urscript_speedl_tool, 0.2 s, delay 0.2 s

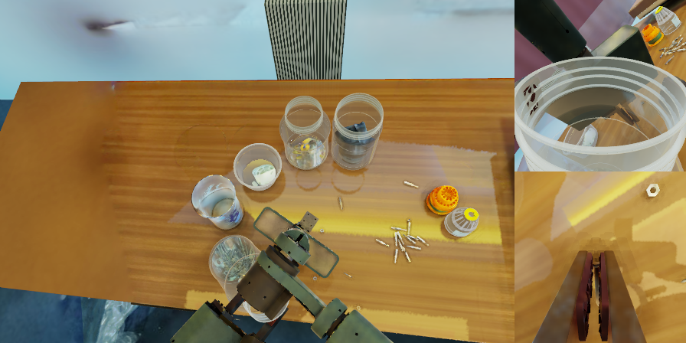R -37 765 173, -2 96 27, 79 18 -58, 3. L -85 633 43, 66 6 75, 47 74 -48, 71. Camera 800, -14 91 39, 99 16 0

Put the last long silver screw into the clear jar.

speedl(in_tool([-0.005, 0.005, 0.009, 0.00, 0.00, 0.00]), a=5) # right
rq_move(255) # right
speedl(in_tool([0.000, 0.000, 0.000, 0.00, 0.00, 0.00]), a=5) # left
rq_move(83) # left
